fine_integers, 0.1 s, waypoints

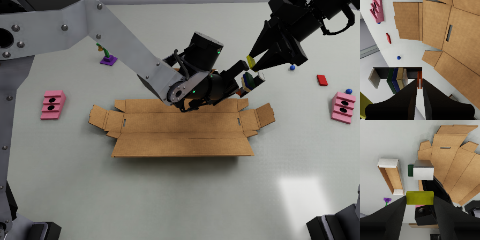R 337 -168 147, 2 60 -80, -100 1 -2, 41. L 331 -136 64, 46 -70 -55, 1 62 -79, 7. Camera -88 8 471, 62 -1 -78, -2 -100 0
33684,-16789,14707,-18392,18511,5979,4079,33077,-13624,6369,-2749,24203,-11774,657

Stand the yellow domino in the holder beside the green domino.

33313,-16199,12465,-18293,18505,6096,3026,33005,-13587,6400,-2735,24113,-11768,0
